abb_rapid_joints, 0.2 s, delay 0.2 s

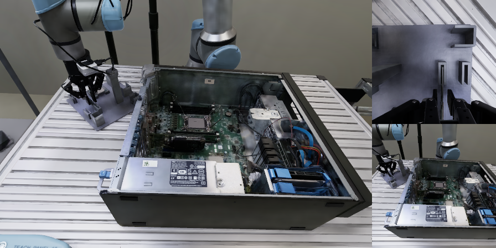R joints 14 -78 125 -137 -90 58, 234 -406 37, 0 -1 -100, 72 -70 1, 19. Camera 770 -110 476, -70 6 -71, 2 100 6
MoveAbsJ [13.5,-77.6,125.3,-137.4,-90.3,57.5], vmax, fine, tool0;
g_MoveTo 19.2;

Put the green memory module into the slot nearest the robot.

MoveAbsJ [13.4,-76.9,125.4,-137.9,-90.2,57.4], vmax, fine, tool0;
g_MoveTo 0.0;
